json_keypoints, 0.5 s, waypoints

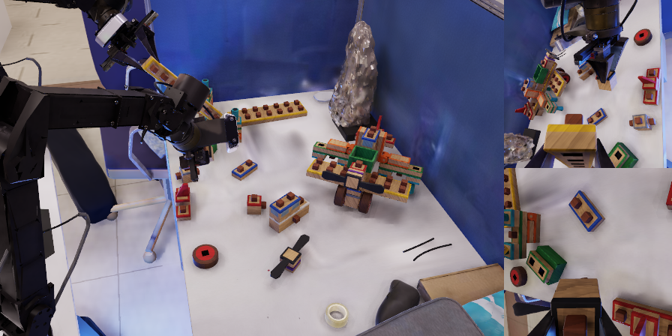R 388 -34 134, 45 43 -78, -21 -80 -56, 31. L 334 123 275, 38 -81 -45, -77 -1 -63, 31. Camera 161 -819 740, 31 71 -63, 92 -40 0
{"right": {"points": [334.2, -85.9, 227.6, 393.3, -13.7, 147.9, 382.5, -54.8, 119.2]}, "left": {"points": [288.6, 220.3, 329.1, 314.4, 122.8, 259.3, 354.0, 123.5, 291.7]}}

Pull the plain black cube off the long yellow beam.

{"right": {"points": [385.2, -58.6, 204.5, 416.1, -48.0, 88.6, 404.5, -64.0, 85.8]}, "left": {"points": [288.7, 220.4, 329.0, 326.5, 123.0, 269.2, 342.0, 123.3, 281.8]}}
